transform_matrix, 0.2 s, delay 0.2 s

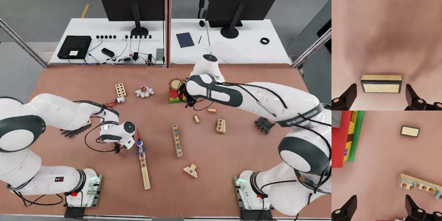R 464 -101 237, -8 25 -96, -88 -47 -5, 83. L 230 377 16, -9 49 -87, -98 -18 0, 82. Camera 1 -1 1046, 44 1 -90, 1 -100 -1
right matrix: 0.464 -0.882 -0.083 0.464 -0.847 -0.469 0.249 -0.101 -0.259 -0.045 -0.965 0.237; gripper: 0.083
left matrix: 0.154 -0.984 -0.086 0.230 -0.852 -0.176 0.493 0.377 -0.500 -0.002 -0.866 0.016; gripper: 0.082

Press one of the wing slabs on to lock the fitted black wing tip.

right matrix: 0.464 -0.882 -0.084 0.464 -0.847 -0.470 0.249 -0.101 -0.259 -0.045 -0.965 0.237; gripper: 0.084
left matrix: 0.154 -0.984 -0.085 0.230 -0.852 -0.176 0.493 0.377 -0.501 -0.003 -0.866 0.016; gripper: 0.024
